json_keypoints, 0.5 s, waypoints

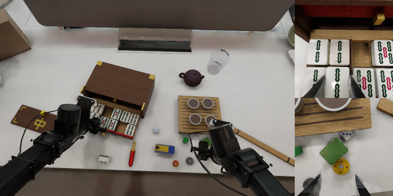R 291 -230 67, 31 -7 -95, -13 -99 3, 46. L 394 219 53, 60 -15 -79, -24 -97 0, 32. Camera 154 -3 750, 44 2 -90, 5 -100 0
{"right": {"points": [253.0, -221.6, 180.3, 294.8, -196.9, 65.7, 286.4, -262.4, 67.5]}, "left": {"points": [322.2, 236.4, 148.0, 387.2, 193.3, 53.1, 400.0, 244.2, 53.3]}}

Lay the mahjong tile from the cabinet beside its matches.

{"right": {"points": [268.4, -197.6, 168.9, 322.4, -194.6, 56.8, 288.7, -251.3, 58.5]}, "left": {"points": [321.1, 234.8, 147.9, 383.4, 185.0, 52.1, 399.9, 250.4, 52.5]}}
